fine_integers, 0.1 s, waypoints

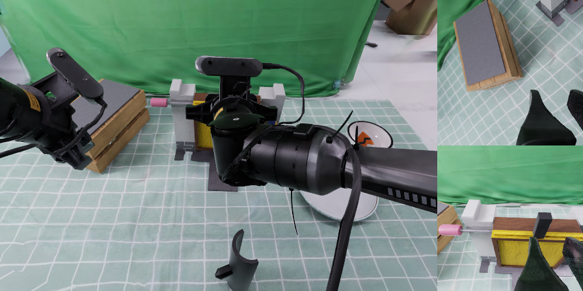R 401 4 220, 91 0 -42, 0 -100 0, 31. L 308 248 214, 56 0 -83, -58 -71 -39, 35. Camera 12 29 517, 69 -2 -73, 1 -100 3
40131,367,21984,-26493,-56,-16877,3148,30775,24833,21444,-26000,10644,-8012,3542

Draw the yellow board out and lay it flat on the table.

40497,700,22416,-26278,358,-17334,3218,22093,27600,18548,-30116,3209,-8426,3616
